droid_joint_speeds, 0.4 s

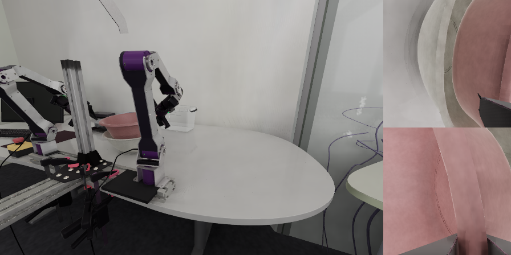R joints 10 79 50 -39 -50 28, 247 -111 173, 9 80 -60, -7 -60 -80, 15. L joints 18 61 37 -63 48 -4, 184 213 148, 28 -69 -67, 25 -62 75, 68. Camera -372 -583 348, 90 36 -27, 37 -93 0

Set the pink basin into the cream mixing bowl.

[-0.01, 0.07, -0.15, 0.21, 0.00, 0.00, 1.00, 0.00, 0.00, 0.00, 0.00, 0.00, 0.00, 0.23]
